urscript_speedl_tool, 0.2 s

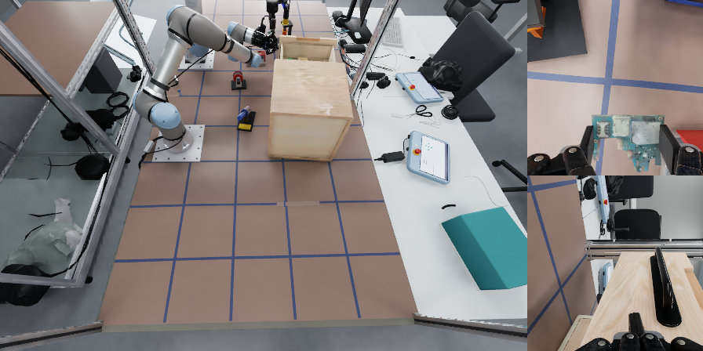R 115 776 1267, 93 17 -32, 16 -99 -5, 0. L 70 848 1591, 3 100 -3, 13 -3 -99, 59. Camera 996, 1 88 48, 100 -2 0

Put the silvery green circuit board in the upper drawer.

speedl(in_tool([0.000, 0.000, 0.000, 0.00, 0.00, 0.00]), a=5) # right
rq_move(254) # right
speedl(in_tool([0.119, 0.208, -0.120, -0.05, 0.05, 0.27]), a=5) # left
rq_move(198) # left
